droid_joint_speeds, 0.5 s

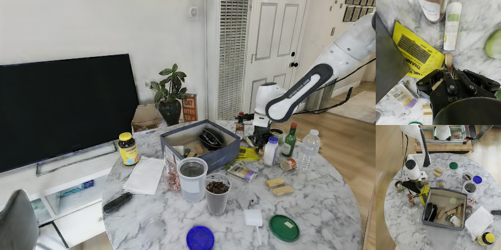R joints -50 51 29 -104 -39 145 -147, 580 -229 20, 0 0 -100, -51 -86 0, 15. Camera 247 571 577, 66 -60 -45, -69 -72 -5

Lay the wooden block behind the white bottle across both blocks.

[-0.01, -0.35, 0.05, -0.15, 0.30, -0.13, 0.42, 1.00]
